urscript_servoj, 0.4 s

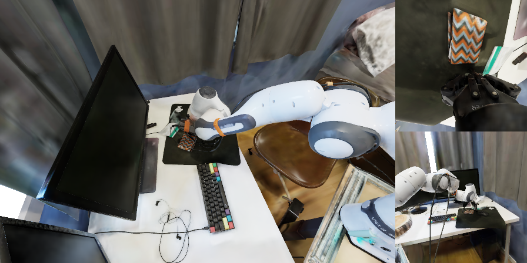R joints 13 62 -3 -68 4 151 68, 817 153 19, 32 6 -95, 80 51 30, 0. Camera 378 518 746, 43 -43 -79, -71 -71 0
servoj([0.2244, 1.0871, -0.0575, -1.1872, 0.0623, 2.6312, 1.1940])
rq_move(255)

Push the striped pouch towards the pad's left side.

servoj([0.2441, 1.0455, -0.0605, -1.2566, 0.0624, 2.6627, 1.2110])
